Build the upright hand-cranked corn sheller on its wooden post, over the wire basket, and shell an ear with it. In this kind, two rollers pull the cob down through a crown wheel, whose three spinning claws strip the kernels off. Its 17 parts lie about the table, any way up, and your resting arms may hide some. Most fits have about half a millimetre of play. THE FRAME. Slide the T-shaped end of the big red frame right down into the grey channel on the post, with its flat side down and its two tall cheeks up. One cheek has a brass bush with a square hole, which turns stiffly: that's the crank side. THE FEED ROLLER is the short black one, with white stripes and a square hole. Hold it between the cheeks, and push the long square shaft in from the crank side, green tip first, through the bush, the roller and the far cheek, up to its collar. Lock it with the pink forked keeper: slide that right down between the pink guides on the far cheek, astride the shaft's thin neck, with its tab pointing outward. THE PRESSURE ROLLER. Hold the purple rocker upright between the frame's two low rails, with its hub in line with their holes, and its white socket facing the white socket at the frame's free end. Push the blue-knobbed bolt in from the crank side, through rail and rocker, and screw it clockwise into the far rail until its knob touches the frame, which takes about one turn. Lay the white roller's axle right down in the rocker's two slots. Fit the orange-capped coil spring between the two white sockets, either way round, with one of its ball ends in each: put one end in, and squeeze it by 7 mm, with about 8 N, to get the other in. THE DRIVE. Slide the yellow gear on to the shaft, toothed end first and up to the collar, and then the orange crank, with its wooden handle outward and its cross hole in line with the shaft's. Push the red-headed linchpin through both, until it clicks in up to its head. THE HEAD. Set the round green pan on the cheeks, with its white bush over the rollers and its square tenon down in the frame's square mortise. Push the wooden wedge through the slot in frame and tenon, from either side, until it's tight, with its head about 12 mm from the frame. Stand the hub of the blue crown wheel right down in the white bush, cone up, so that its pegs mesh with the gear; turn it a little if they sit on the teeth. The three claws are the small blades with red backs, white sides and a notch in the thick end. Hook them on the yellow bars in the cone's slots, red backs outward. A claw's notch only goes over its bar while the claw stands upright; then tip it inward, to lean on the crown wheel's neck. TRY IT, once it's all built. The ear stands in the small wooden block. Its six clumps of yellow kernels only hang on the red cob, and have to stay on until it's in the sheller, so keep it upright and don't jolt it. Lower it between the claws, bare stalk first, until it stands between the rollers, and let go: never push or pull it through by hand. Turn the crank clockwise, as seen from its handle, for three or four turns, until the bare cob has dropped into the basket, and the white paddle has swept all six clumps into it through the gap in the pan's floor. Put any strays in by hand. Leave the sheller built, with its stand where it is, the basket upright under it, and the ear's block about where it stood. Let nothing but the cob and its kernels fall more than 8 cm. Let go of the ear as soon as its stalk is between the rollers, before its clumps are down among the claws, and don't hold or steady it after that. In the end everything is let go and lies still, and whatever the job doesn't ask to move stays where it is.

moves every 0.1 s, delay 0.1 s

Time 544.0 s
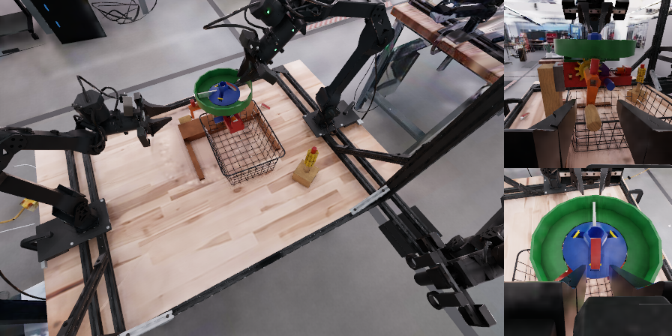C560 R491617395433572481471498596020 L438636380595503530530500405038

L500515500500495502500
L500514500500495502500
L500512500499496502500
L500509500
